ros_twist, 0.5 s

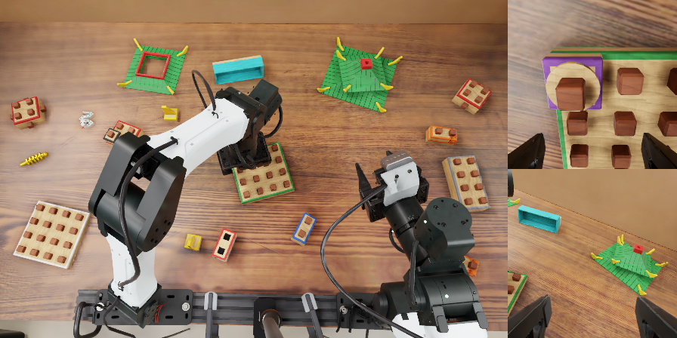R 246 -193 218, 92 26 -28, 33 -92 22, 53. L 307 50 45, -2 1 -100, 28 -96 -1, 61. Camera -7 14 837, 36 2 -93, 2 -100 -1

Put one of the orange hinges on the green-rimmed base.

right_twist: {linear: {x: 0.045, y: -0.042, z: 0.031}, angular: {x: -0.40, y: 0.28, z: -0.02}}
right_gripper: {position: 0.053}
left_twist: {linear: {x: 0.010, y: 0.090, z: 0.095}, angular: {x: -0.07, y: -0.21, z: -0.12}}
left_gripper: {position: 0.062}
